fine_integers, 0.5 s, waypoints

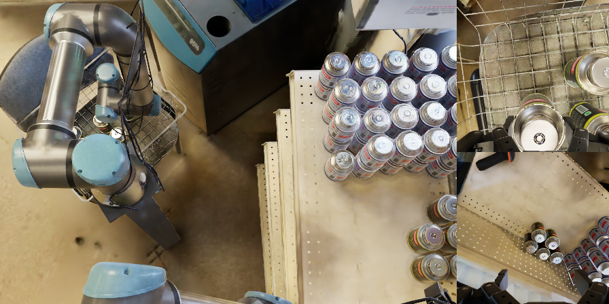R 373 -358 398, 46 4 -89, 0 100 5, 87. L 150 736 -571, 0 0 -100, -100 -5 0, 66. Camera 57 -122 1312, 16 24 -96, 82 -57 0
37332,-35794,39766,160,26675,618,8749,14970,73645,-57070,22812,-21595,82,6624

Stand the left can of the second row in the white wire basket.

37332,-35793,39767,160,26675,618,8758,14636,72579,-59092,22785,-21644,74,4960
